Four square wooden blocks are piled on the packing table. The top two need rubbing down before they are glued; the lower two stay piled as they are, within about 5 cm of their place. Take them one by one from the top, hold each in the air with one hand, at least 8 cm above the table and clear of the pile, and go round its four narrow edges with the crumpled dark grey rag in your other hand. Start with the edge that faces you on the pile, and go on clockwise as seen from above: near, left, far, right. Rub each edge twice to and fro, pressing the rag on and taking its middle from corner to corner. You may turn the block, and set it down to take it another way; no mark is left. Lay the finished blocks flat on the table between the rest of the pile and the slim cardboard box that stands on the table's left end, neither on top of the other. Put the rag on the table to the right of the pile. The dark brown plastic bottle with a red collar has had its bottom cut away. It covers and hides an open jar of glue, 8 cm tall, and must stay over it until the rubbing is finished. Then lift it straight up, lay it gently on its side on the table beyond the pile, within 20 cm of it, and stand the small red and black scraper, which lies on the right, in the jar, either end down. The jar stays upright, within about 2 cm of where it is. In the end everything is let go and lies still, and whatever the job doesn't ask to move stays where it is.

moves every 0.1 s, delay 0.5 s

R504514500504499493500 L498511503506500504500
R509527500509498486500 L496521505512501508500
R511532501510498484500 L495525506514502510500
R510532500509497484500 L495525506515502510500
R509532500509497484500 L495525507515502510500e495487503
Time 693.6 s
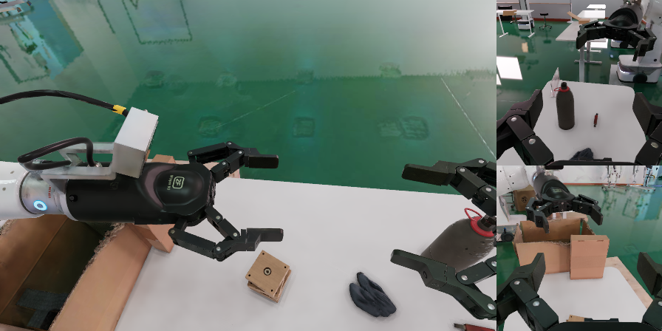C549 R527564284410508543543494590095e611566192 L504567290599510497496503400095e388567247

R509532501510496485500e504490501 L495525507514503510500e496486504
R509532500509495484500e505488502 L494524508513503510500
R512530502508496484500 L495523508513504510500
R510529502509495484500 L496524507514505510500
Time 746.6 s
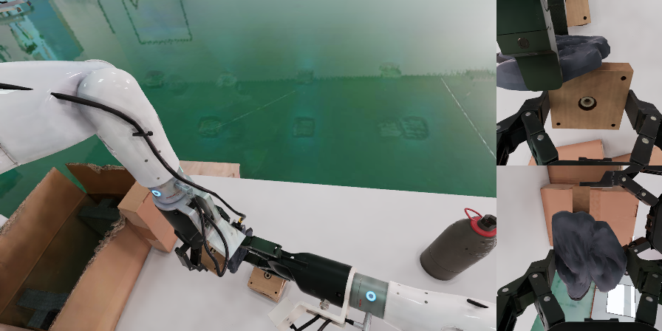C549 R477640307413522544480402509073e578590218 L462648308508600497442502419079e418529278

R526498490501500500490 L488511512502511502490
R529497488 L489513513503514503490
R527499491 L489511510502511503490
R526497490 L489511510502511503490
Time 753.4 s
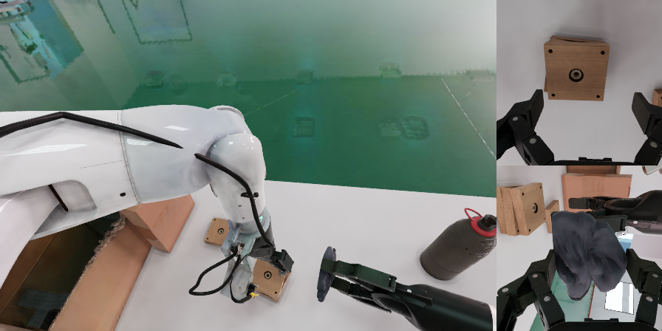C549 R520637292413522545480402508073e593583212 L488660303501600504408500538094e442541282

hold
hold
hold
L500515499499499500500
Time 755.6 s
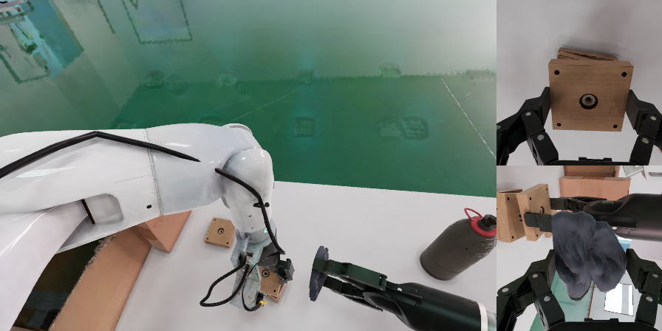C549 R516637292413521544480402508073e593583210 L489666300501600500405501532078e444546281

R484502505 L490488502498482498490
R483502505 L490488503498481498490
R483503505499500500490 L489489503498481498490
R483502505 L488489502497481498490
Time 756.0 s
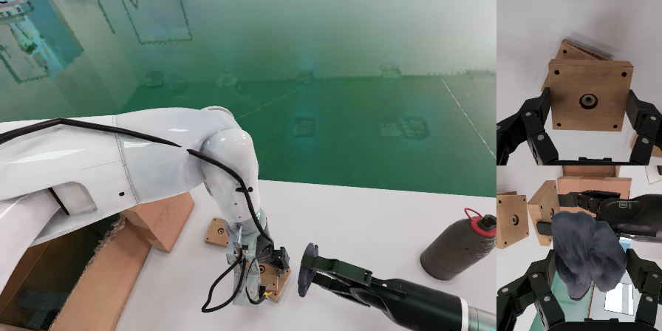C549 R510637294413521544480402508073e593584209 L487661300504600498400504508078e439543282

R483502505 L487489502497481498490
R483503505 L486489503497481498490
R483503504 L485489503497481499490
R483502504 L485489503497481499490
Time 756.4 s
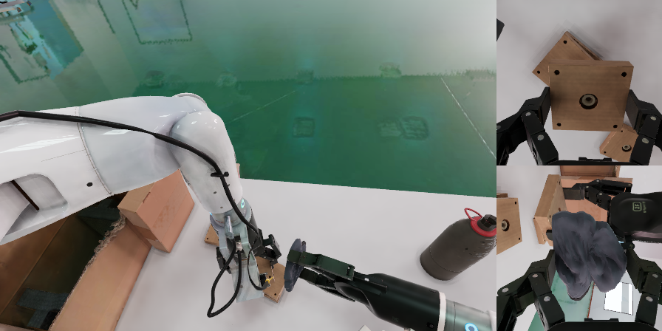C549 R504637297413521545480402508073e592585209 L483657301507600496402506480078e433541281

R484502505 L485490503497482498490
R483503505499500500490 L483491503496481498490
R483503505 L482491503496481499490e483489495
R484502505 L483491503496482499490e485488495
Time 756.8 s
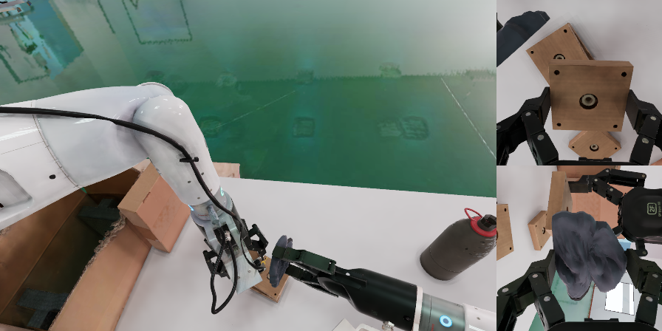C549 R497637299413521545480402508073e589587210 L478653301511599494412507454078e425540280

R487501504 L485492504497485499490
R490501503 L488494503498488500490
R492501503 L490495501498491500490
R493501502 L491496501498493499490
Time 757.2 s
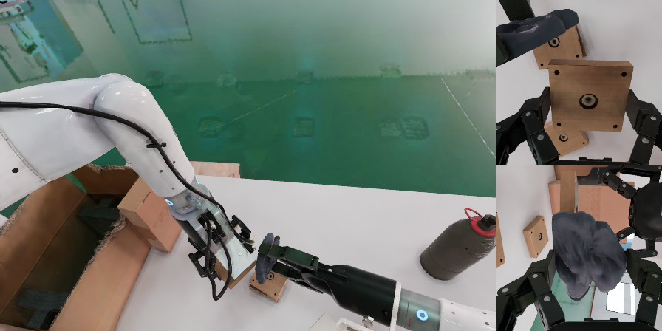C549 R490638301413521545481402509073e587588211 L472649301515599492428505431078e418538278

R494501502 L491497502498493500490
R495501502 L493497502499493500490
R495502502 L494496502499493499490
R495501503 L493496502499494499490
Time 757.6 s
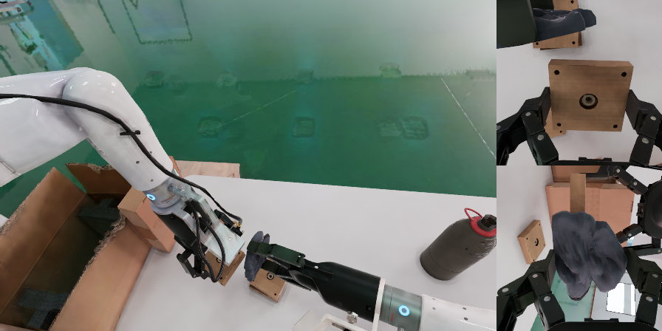C549 R485638303413521545481402509073e585589213 L466647302517598491443502418078e414535277

R497501502 L497497502499496500490e498493499
L500498501e501493500
L501499502
L501499502
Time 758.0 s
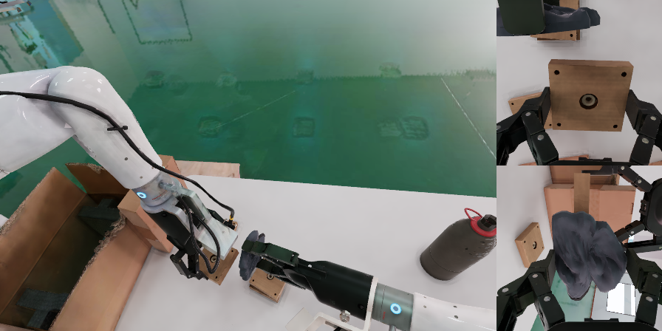C549 R482638303413521544481402509073e584589213 L463646302518598490451500413078e411534276

L500499502
L500499502
hold
hold
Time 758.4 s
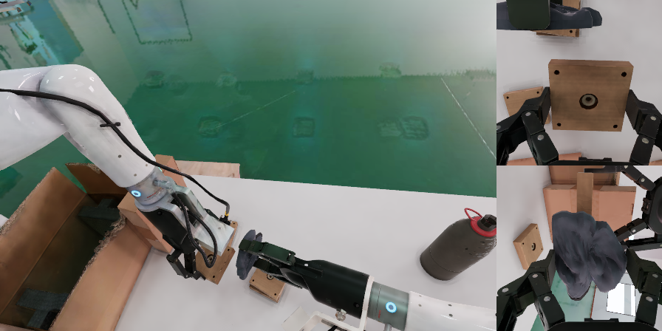C549 R481638304413521544481402509073e583590214 L462645302519598489455499411078e410533275

hold
R487503506
R473506511
R475504509
R486503506
R495502501
R495500496 L502499499
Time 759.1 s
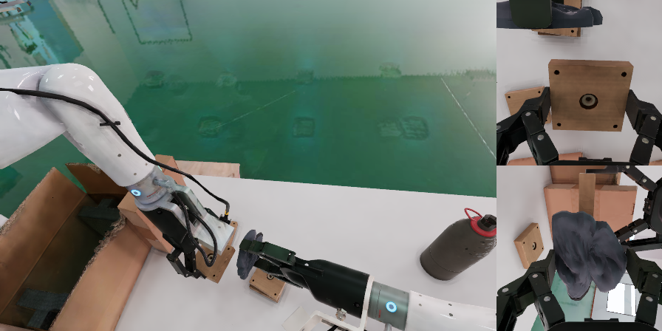C549 R481639305413522545480402509073e582590215 L462645302519598490455499411078e411533275

R491500484 L503499498
R486500473 L503499499
R481500464 L504499500
R481500463 L504499500e500494500
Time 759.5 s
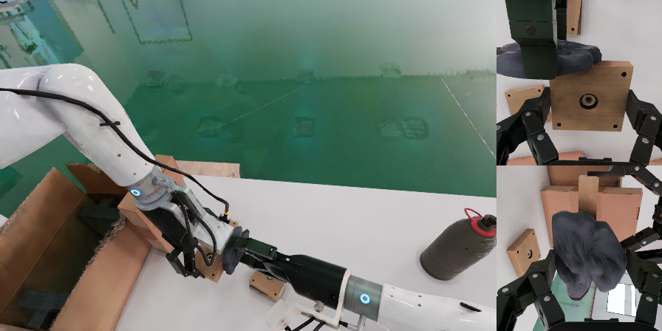C549 R473641308413522544480402509073e577591217 L461645302518598490456499410079e410533275

R485500470 L504499500e500493500
R485500471 L504499502
R483499468 L503499501
R493500489 L503499501
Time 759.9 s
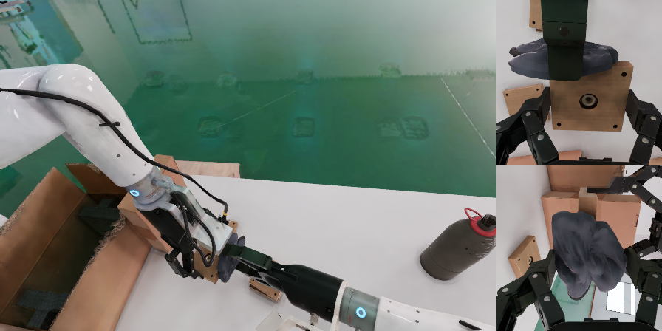C549 R470640302414522545480402509073e579593212 L460645302518598490455499411079e410533275

R507500516 L503499501
R508499519
R510498523 L500501495
R511497528 L499501494
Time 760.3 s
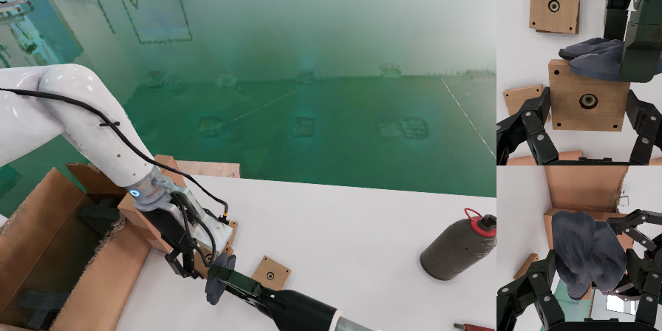C549 R465640291414522546480402509073e582595205 L461645302518598490455499411079e411531275

R517496538 L500501494
R508494523 L500501493
R508494523 L499501493
R511496529 L499501494
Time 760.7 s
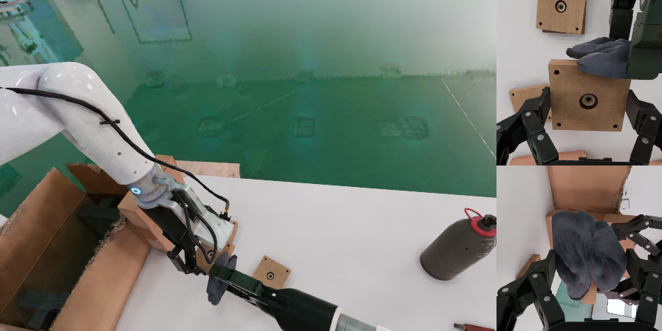C549 R466642293413522544479403509073e581594207 L462645304519598491456501410079e411531275

R509495525 L499501494
R493493495 L499501494
R484495475 L499501494
R486495478 L500501495
